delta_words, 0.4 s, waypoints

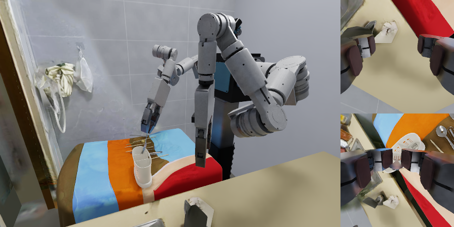R -130 395 800, -33 86 -39, 32 49 81, 21. L 130 375 562, 5 100 6, 38 -8 92, 101. Camera 631, 0 34 94, 100 0 0

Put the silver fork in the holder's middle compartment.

R left 3 down 51 near 12 tipleft 1 close 1 L right 0 close 1
